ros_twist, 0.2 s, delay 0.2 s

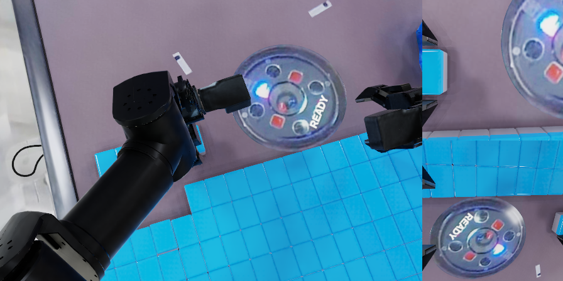R 407 -275 100, 37 34 -86, 92 0 39, 65. L 471 24 21, 0 -18 -98, -100 -4 1, 65. Camera 158 64 925, 32 -8 -94, -25 -97 0

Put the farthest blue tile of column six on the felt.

right_twist: {linear: {x: 0.000, y: 0.000, z: 0.000}, angular: {x: 0.00, y: 0.00, z: 0.00}}
right_gripper: {position: 0.066}
left_twist: {linear: {x: -0.107, y: 0.018, z: 0.073}, angular: {x: 0.23, y: -0.80, z: 0.08}}
left_gripper: {position: 0.066}
